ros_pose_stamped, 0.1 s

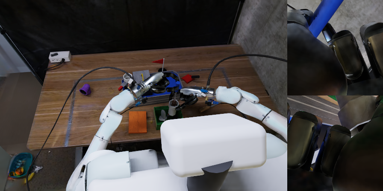R 402 -88 164, -28 79 -55, -94 -33 1, 47, tips 32 -130 246, 34 -191 247, 32 -137 143, 51 -142 133, 63 -144 118. L 402 -80 328, -32 -92 -23, 95 -32 -2, 15, tips -38 153 232, -40 178 232, -17 148 143, 1 155 132, 19 160 122. Camera -149 142 1039, 58 -7 -81, -12 -99 0
right_pose: {position: {x: 0.4021, y: -0.0881, z: 0.1638}, orientation: {x: -0.716, y: 0.512, z: 0.389, w: 0.272}}
right_gripper: {position: 0.0468}
right_thumb: {thumb_x: 0.0320, thumb_y: -0.1297, thumb_z: 0.2458}
right_index: {index_x: 0.0335, index_y: -0.1909, index_z: 0.2472}
right_middle: {middle_x: 0.0316, middle_y: -0.1372, middle_z: 0.1434}
right_ring: {ring_x: 0.0508, ring_y: -0.1415, ring_z: 0.1326}
right_little: {little_x: 0.0626, little_y: -0.1437, little_z: 0.1184}
left_pose: {position: {x: 0.4020, y: -0.0801, z: 0.3277}, orientation: {x: 0.635, y: 0.462, z: -0.509, w: 0.353}}
left_gripper: {position: 0.0149}
left_thumb: {thumb_x: -0.0385, thumb_y: 0.1531, thumb_z: 0.2317}
left_index: {index_x: -0.0397, index_y: 0.1777, index_z: 0.2323}
left_middle: {middle_x: -0.0171, middle_y: 0.1483, middle_z: 0.1432}
left_ring: {ring_x: 0.0009, ring_y: 0.1553, ring_z: 0.1318}
left_little: {little_x: 0.0188, little_y: 0.1602, little_z: 0.1218}

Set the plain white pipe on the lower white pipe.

right_pose: {position: {x: 0.4021, y: -0.0880, z: 0.1639}, orientation: {x: -0.715, y: 0.512, z: 0.390, w: 0.272}}
right_gripper: {position: 0.0000}
right_thumb: {thumb_x: 0.0318, thumb_y: -0.1291, thumb_z: 0.2459}
right_index: {index_x: 0.0335, index_y: -0.1908, index_z: 0.2471}
right_little: {little_x: 0.0625, little_y: -0.1438, little_z: 0.1183}
left_pose: {position: {x: 0.4020, y: -0.0800, z: 0.3195}, orientation: {x: 0.633, y: 0.463, z: -0.510, w: 0.352}}
left_gripper: {position: 0.0000}
left_thumb: {thumb_x: -0.0386, thumb_y: 0.1528, thumb_z: 0.2319}
left_index: {index_x: -0.0396, index_y: 0.1775, index_z: 0.2323}
